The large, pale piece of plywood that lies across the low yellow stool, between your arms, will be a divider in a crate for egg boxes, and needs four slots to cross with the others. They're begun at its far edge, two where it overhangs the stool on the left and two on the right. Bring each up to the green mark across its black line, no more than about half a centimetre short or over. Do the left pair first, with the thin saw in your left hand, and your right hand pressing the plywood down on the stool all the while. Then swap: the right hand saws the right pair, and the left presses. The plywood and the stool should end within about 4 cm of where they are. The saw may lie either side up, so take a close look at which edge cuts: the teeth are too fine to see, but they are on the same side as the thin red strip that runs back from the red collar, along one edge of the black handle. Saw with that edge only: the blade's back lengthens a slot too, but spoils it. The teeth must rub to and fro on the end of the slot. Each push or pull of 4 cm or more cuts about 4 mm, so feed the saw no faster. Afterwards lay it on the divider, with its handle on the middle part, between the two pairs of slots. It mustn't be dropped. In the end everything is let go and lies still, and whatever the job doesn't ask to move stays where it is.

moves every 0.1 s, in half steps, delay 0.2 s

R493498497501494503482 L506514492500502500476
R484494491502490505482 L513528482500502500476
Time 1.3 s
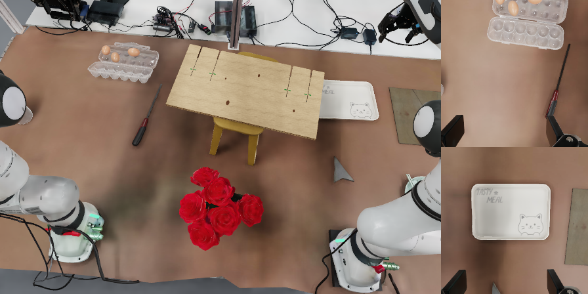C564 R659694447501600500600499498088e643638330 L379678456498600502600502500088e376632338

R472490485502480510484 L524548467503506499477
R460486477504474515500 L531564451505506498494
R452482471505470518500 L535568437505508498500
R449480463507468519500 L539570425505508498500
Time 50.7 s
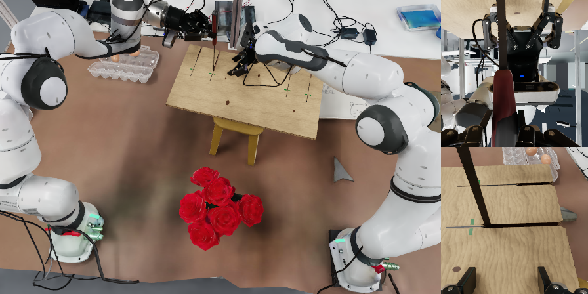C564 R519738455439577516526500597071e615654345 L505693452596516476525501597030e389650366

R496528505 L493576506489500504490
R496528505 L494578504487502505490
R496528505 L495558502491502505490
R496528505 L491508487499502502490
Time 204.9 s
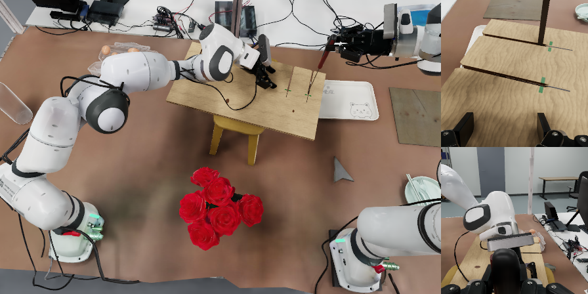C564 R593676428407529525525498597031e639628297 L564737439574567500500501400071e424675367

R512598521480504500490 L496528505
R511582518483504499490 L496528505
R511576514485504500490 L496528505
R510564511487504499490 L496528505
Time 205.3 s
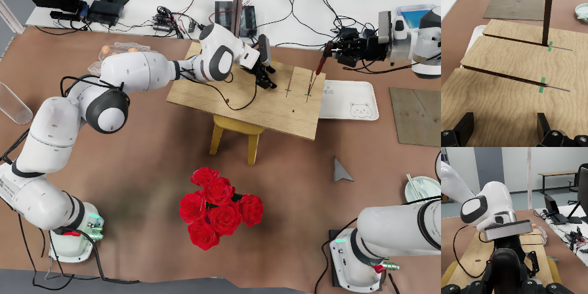C564 R594688430407530523526506596031e639628301 L564737439574567500500501400071e424675367

R509556509489504499490 L496528505
R508542506492502498490 L496528505
R507534503494502499490 L496528505
R506528501 L496528505
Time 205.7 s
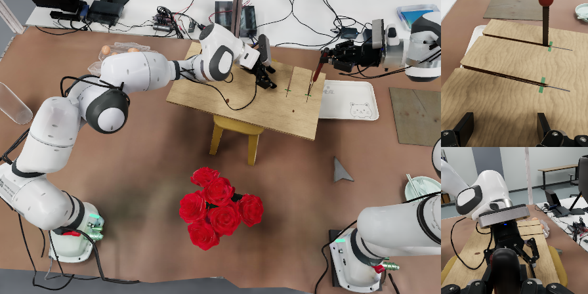C564 R594696431407530522526512596031e640629307 L564737439574567500500501400071e424675367

R508520506 L496528505
R510516511 L496528505
R512512517 L496528505
R512508521 L496528505
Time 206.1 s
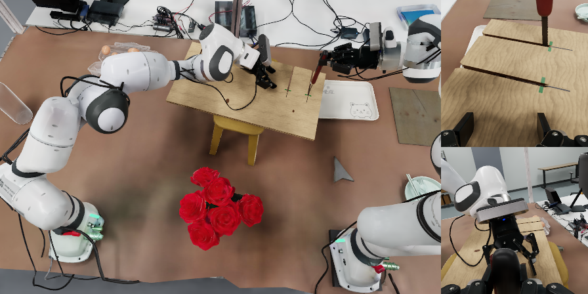C564 R594698432407530522527513596031e640630308 L564737439574567500500501400071e424675367

R513508524 L496528505
R512508523 L496528505
R510508518 L496528505
R508508510 L496528505
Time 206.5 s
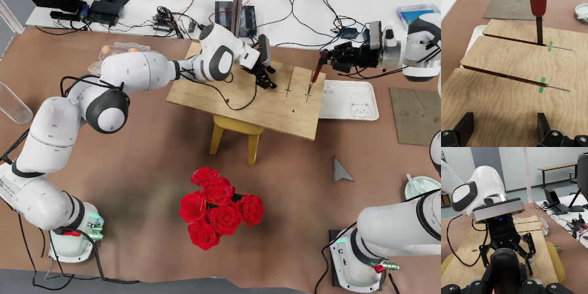C564 R595698434407530522527513596031e641630310 L564737439574567500500501400071e424675367

R508508506 L496528505
R507506503 L496528505
R508506502 L496528505
R508506502 L496528505
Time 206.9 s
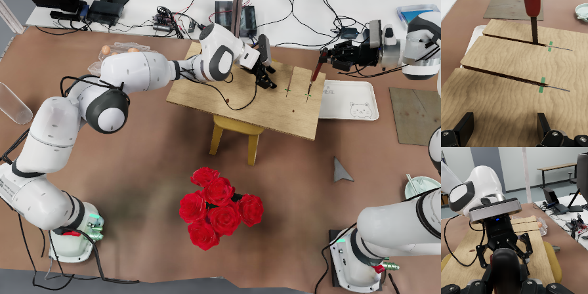C564 R595698435407530522527513595031e641631311 L564737439574567500500501400071e424675367

R508506502 L496528505
R506506501 L496528505
R505504502 L496528505
R504504500 L496528505
R504504500 L496528505
R504502500 L496528505
R504502500 L496528505
R504502500 L496528505
L496528505
L496528505
L496528505
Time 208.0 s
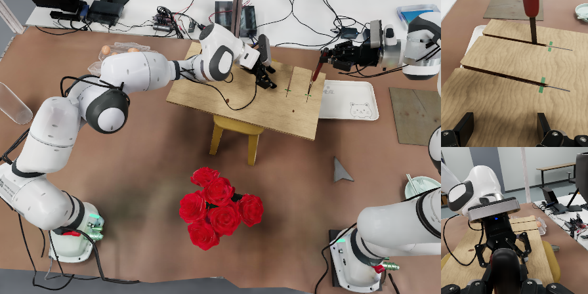C564 R596699436407530522527513595031e641631312 L564737439574567500500501400071e424675367

L496528505
L496528505
R496502485 L496528505
R491502472 L496528505
R491502467 L496528505
R491500463 L496528505
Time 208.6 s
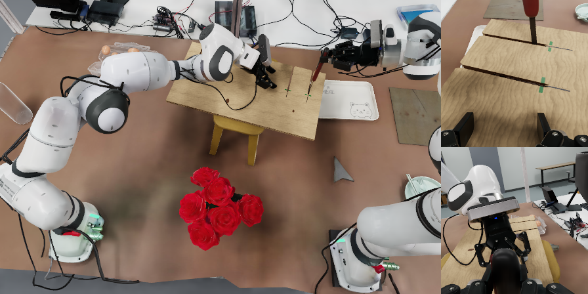C564 R596699435408531522527513595031e641631312 L564737439574567500500501400071e424675367

R489468457504502500490 L496528505
R489434453510502498490 L496528505
R486406449515502496490 L496528505
R486390445518502495490 L496528505
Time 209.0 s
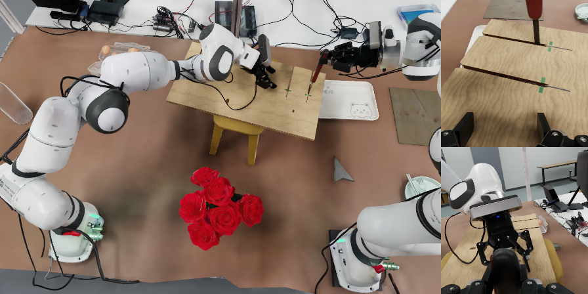C564 R596698434408531522527512596031e640630309 L564737439574567500500501400071e424675367

R485390441519502493490 L496528505
R484394438518502495490 L496528505
R490456460508502497490 L496528505
R498518486499502502490 L496528505
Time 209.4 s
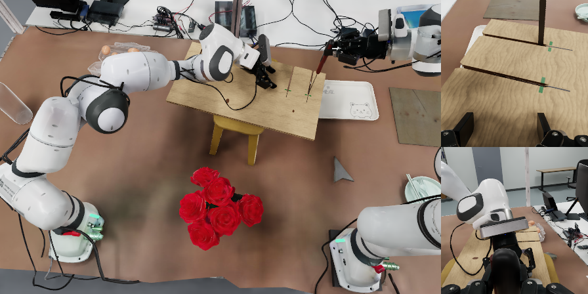C564 R594681430409532525527502596031e639628300 L564737439574567500500501400071e424675367

R500550500494500504490 L496528505
R502580510489500506490 L496528505
R502588514488500508490 L496528505
R499572511490498507490 L496528505
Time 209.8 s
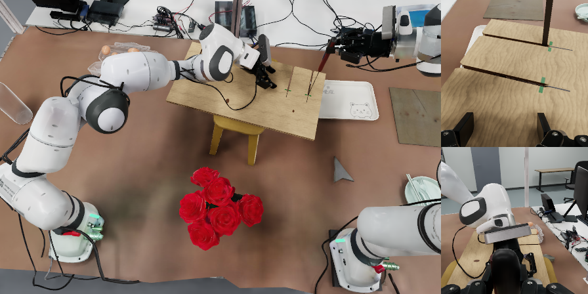C564 R595682429409533525528504596032e639628298 L564737439574567500500501400071e424675367

R498564508492498507490 L496528505
R498550504495498506490 L496528505
R497540503497498507490 L496528505
R496526500499498506490 L496528505
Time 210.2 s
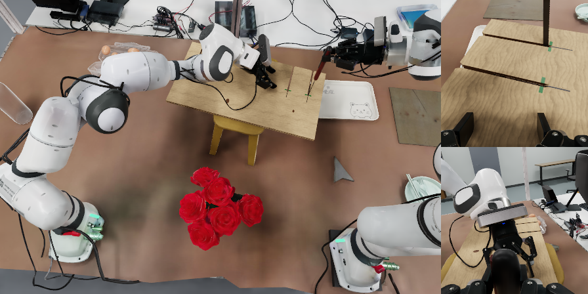C564 R596694431409534523529512595032e640629304 L564737439574567500500501400071e424675367

R495518498501498507490 L496528505
R493514497501498507490 L496528505
R495506502504498506490 L496528505
R497502507504498506490 L496528505
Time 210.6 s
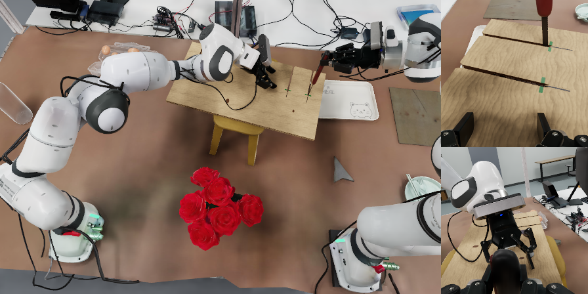C564 R596699432409534522529515595032e640629307 L564737439574567500500501400071e424675367

R497498512506498507490 L496528505
R499494517506498507490 L496528505
R500494520506498507490 L496528505
R500492520506498507490 L496528505
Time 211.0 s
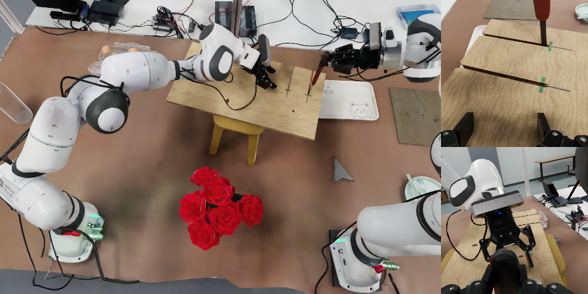C564 R596700433409534522529515595032e640630309 L564737439574567500500501400071e424675367

R499492513506498507490 L496528505
R495492506506498507490 L496528505
R493492501506498507490 L496528505
R494490499506498507490 L496528505
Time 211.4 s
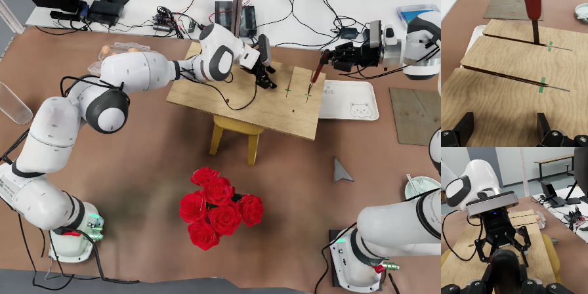C564 R597700435409534522529515595032e641630311 L564737439574567500500501400071e424675367

R492490498506498507490 L496528505
R492490498506498507490 L496528505
R493490497506498507490 L496528505
R494490499504498506490 L496528505
R496494500 L496528505
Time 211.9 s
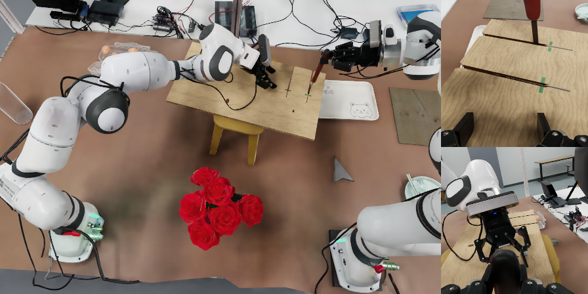C564 R597700435408533522528514595032e641631311 L564737439574567500500501400071e424675367

R494498499 L496528505
R493498501 L496528505
R493498501 L496528505
R493498501 L496528505
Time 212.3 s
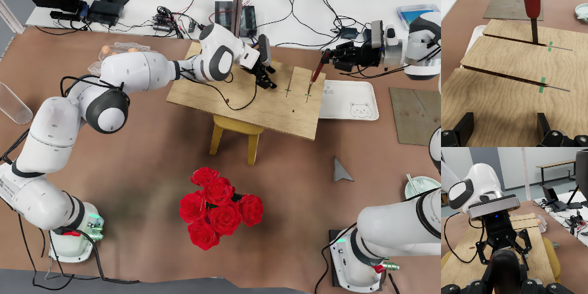C564 R597699435408532522527514595032e641631311 L564737439574567500500501400071e424675367

R496498500 L496528505
R496498500 L496528505
L496528505
L496528505
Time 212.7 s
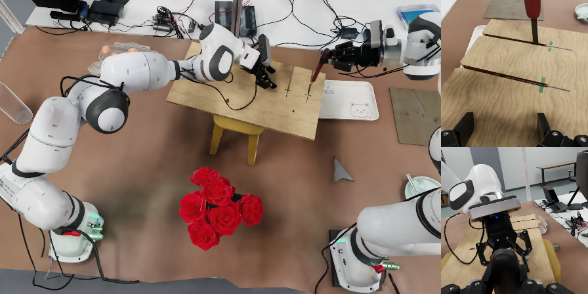C564 R596699435407531522527514595032e641631312 L564737439574567500500501400071e424675367

L496528505
L496528505
R497500488 L496528505
R494500475 L496528505
R494500471 L496528505
R493500468 L496528505
R493470462505502498490 L496528505
R495438458511502496490 L496528505
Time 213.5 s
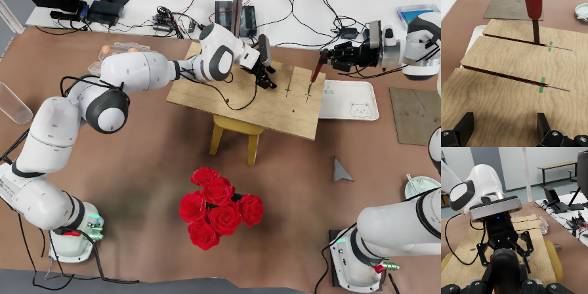C564 R595699434407531521527514595031e641630311 L564737439574567500500501400071e424675367

R495410454516502494490 L496528505
R494394451519502493490 L496528505
R494394445519504491490 L496528505
R494400440518504490490 L496528505
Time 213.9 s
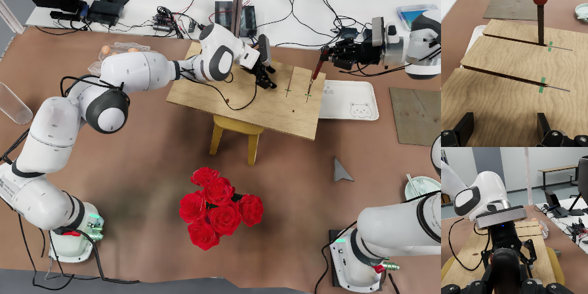C564 R594689432407530523526507596032e640629304 L564737439574567500500501400071e424675367

R501462463505504494490 L496528505
R508524488493504497490 L496528505
R512558503486504496490 L496528505
R515590516481504498490 L496528505
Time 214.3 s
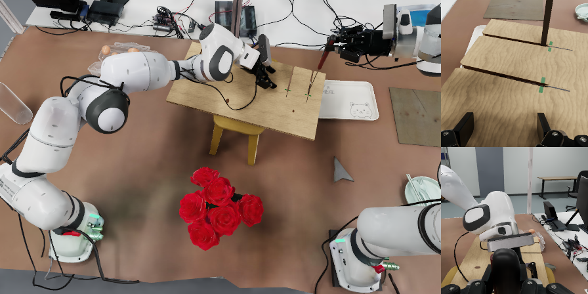C564 R592676427408529525526499597032e639628296 L564737439574567500500501400071e424675367

R515598520480504500490 L496528505
R514582517485504500490 L496528505
R516576514487502499490 L496528505
R515564511489502499490 L496528505
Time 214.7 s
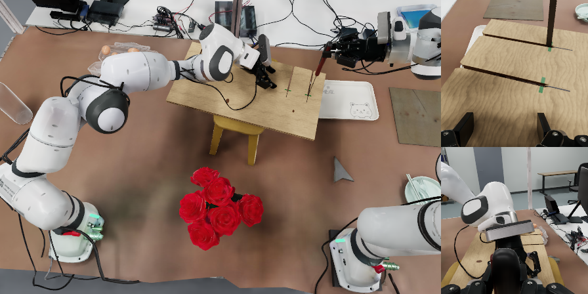C564 R593688429407530523526507596032e639628301 L564737439574567500500501400071e424675367

R514554508492502498490 L496528505
R513540506 L496528505
R512532503 L496528505
R510526502498502499490 L496528505
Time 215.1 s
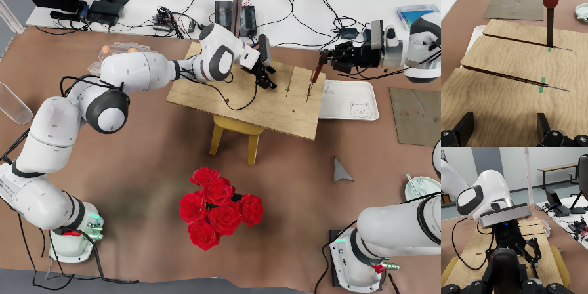C564 R593696430407530522527513596032e640629306 L564737439574567500500501400071e424675367

R512520508 L496528505
R514516513 L496528505
R517512516 L496528505
R517508521 L496528505
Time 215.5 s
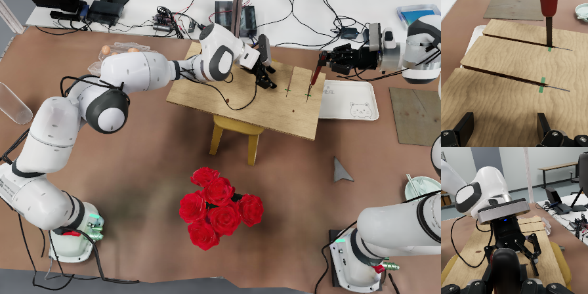C564 R593698431407530522527514595032e640630308 L564737439574567500500501400071e424675367

R517506525 L496528505
R517506525 L496528505
R515508520 L496528505
R514508513 L496528505
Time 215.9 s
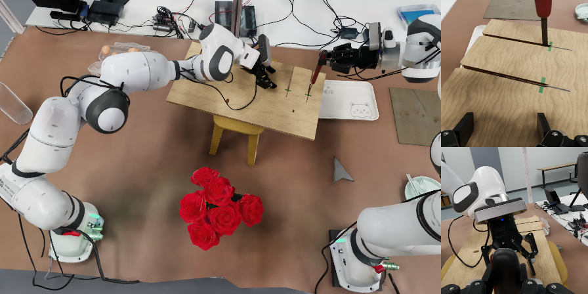C564 R594698433407530522527514595032e640630309 L564737439574567500500501400071e424675367

R514508508 L496528505
R513506506 L496528505
R514504504 L496528505
R512504503 L496528505
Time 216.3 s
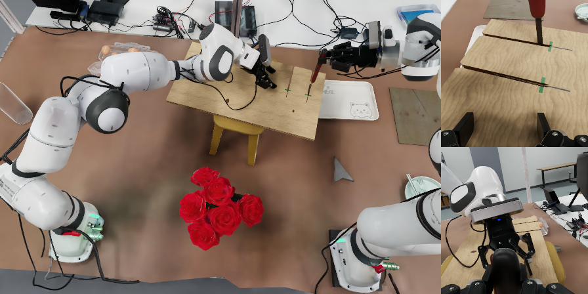C564 R594698434407530522527514595032e641630311 L564737439574567500500501400071e424675367

R512504503 L496528505
R510506502 L496528505
R508506502 L496528505
R507506499 L496528505
R505504498 L496528505
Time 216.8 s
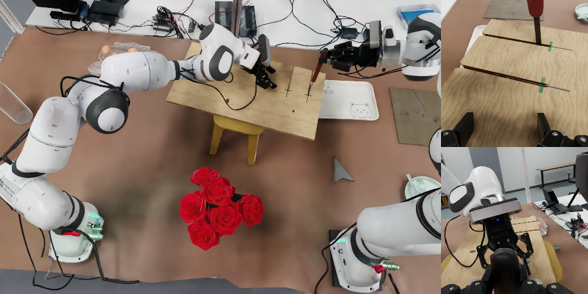C564 R595699435407530523528514595032e641630311 L564737439574567500500501400071e424675367

R502504496 L496528505
R500502496 L496528505
R500502496 L496528505
R498502495 L496528505
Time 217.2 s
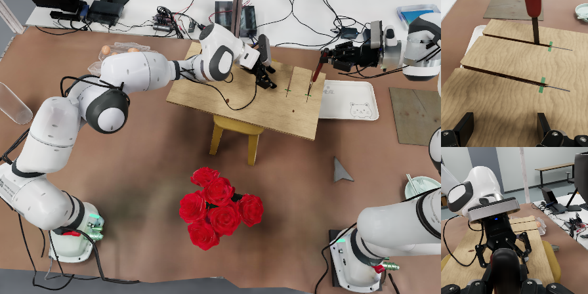C564 R596699435407530523528514595031e641630311 L564737439574567500500501400071e424675367

R498502495 L496528505
R498502495 L496528505
L496528505
L496528505
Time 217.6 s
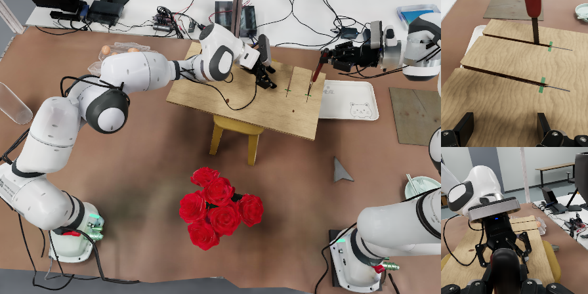C564 R596699435408531523528513595031e641630311 L564737439574567500500501400071e424675367

L496528505
L496528505
R500482496501500498490 L496528505
R498464490503500497490 L496528505
R497436483508500497490 L496526505
R494410475510502498490 L496522505
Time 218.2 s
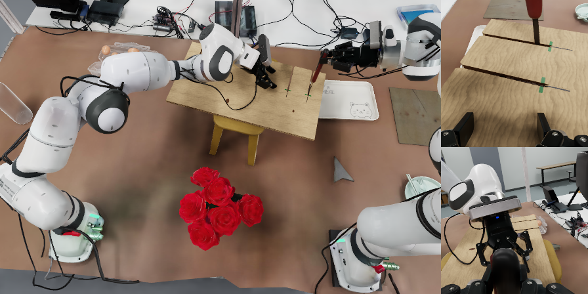C564 R596699435408531522527512595031e641630310 L564737439574567500500501400071e424675367

R493394468512502497490 L496520505
R489370457512502497490 L491492505
R486354449515502496490 L487462505
R484340444515502496490 L470426508
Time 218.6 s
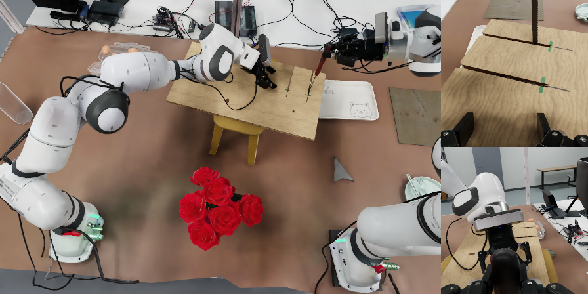C564 R596686433408532524527504596031e640629303 L564737439574567500500501400071e424674367

R482334443517502497490 L451392511498504504500
R484352449515502496490 L428382513498506504500
R484374453512502497490 L411390512498508504500
R485392460510502498490 L400408507498510504500
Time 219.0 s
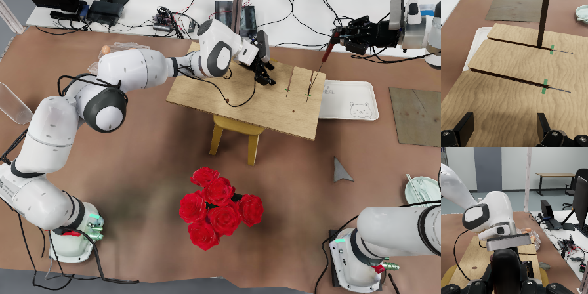C564 R594663427409532528527493596031e638627291 L560730442574567500499501400071e421672367

R488428473 L422442493497508503500
R482452481502502495490 L421452486497510503500
R474468484502502490490 L420454483497510501500
R465470484504502486490 L411446488496512500500
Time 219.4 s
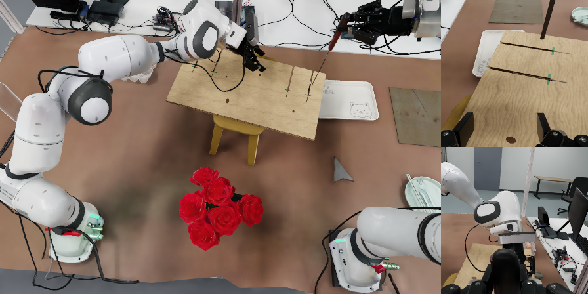C564 R592651422411533530526486595031e636627283 L549721447573568498497501400071e414665367

R472472489503504488490 L423450487496510500500
R465486490503504484490 L417446489496510500500
R460502491501504478490 L416444486497510501500
R452512494501504474490 L409440487497510501500
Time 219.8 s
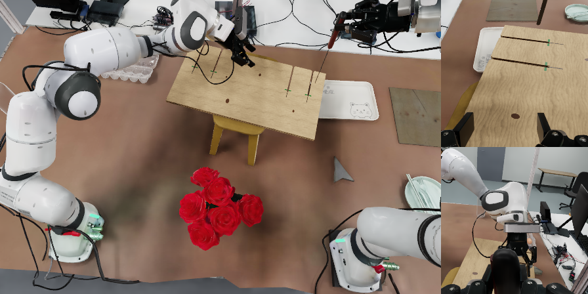C564 R588649420413540529523481595031e635628281 L539717450573568495492501400071e407660368

R459508494500506480490 L424448483497508501500
R457508493502504481490 L419446485498508499500
R457512493502504477490 L417446484496510498500
R452518494504504473490 L409442487496510498500
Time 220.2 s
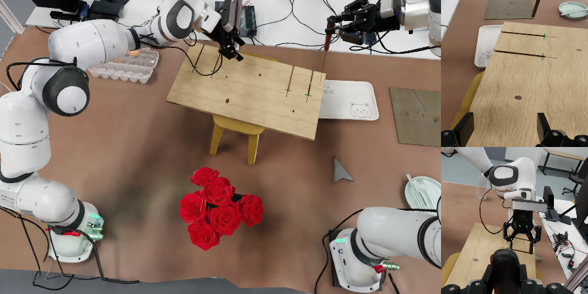C564 R582653419420552529520476595031e633628280 L528712452572569493489501401071e401656367

R459510494502504481490 L425450486496508498500
R455512493502504481490 L423446487498508499500
R455518493501502478490 L421446486498510499500
R451526493501502474490 L414442487498510499500
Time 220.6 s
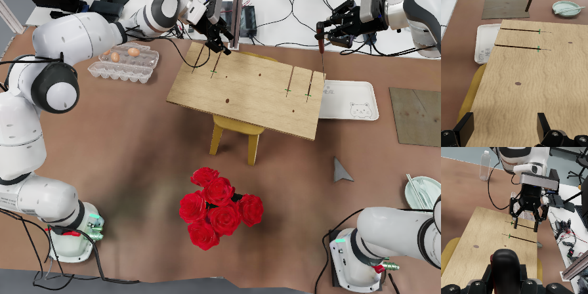C564 R576657419427562529515472595031e631628280 L517707455572568490485501401071e396653366

R457516493502502481490 L428448485498508499500
R453522496500502480490 L425446486498508499500
R452528498501502478490 L425444486496510498500
R448538498501500474490 L415440488496510498500
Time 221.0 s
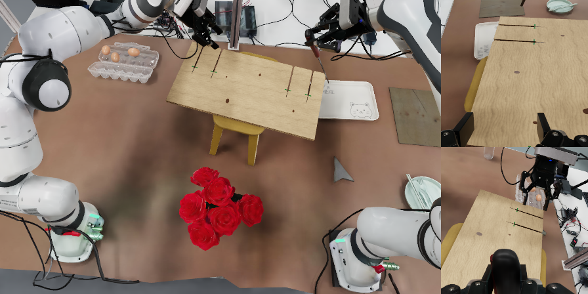C564 R570663417437572529509470595031e629628279 L506703457571569487482501402071e391651365

R453526503499500482490 L432444489497508497500
R447534505500500480490 L431438493497508497500
R447542506499498478490 L430436494497510497500
R441550508498498475490 L427432495498510495500
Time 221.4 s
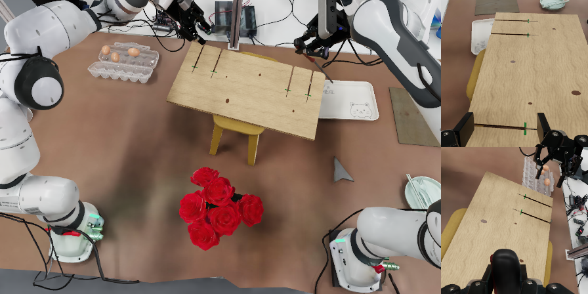C564 R564669415448580528502468595031e627628280 L495700458570570484478500402071e387649365

R431558506497496472490 L435436497500510496500
R429562507497496472490 L445442495500508496500
R431558506496496474490 L460448491499506497500
R430560508496496474490 L478456486499504497500
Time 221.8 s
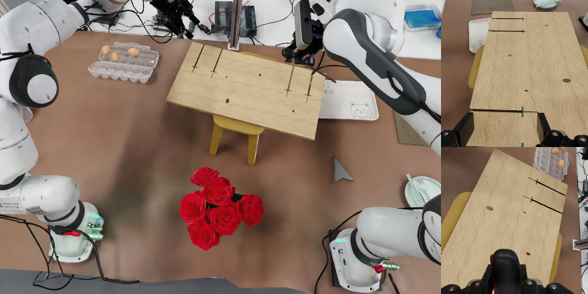C564 R558679414463589526494469595031e626628285 L485695460570569481474500403071e384648365

R430562508496494474490 L490462484
R430560508496494474490 L495466482
R428564504492494474490 L498468481
R425566501490494473490 L498468481
